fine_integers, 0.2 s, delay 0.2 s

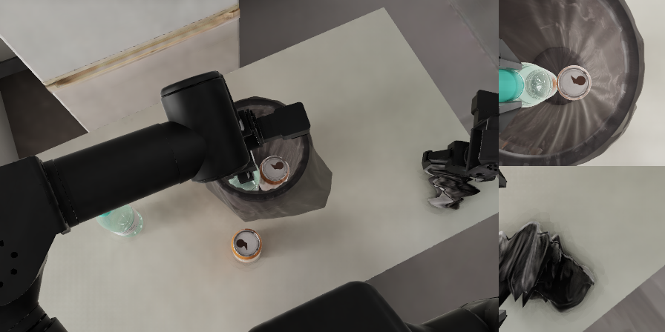R 235 -468 67, 0 0 -100, -59 -81 0, 106. L 376 -34 237, -1 -14 -99, -100 9 0, 32. Camera 157 42 1050, 25 -10 -96, -37 -93 0
23506,-46759,6745,-29843,9720,-11,10617,37584,-3384,23703,20501,-22342,1495,3227

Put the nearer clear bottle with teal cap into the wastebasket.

23508,-46763,6741,-29841,9721,-15,10622,37516,-3392,22507,20479,-22349,1399,4556
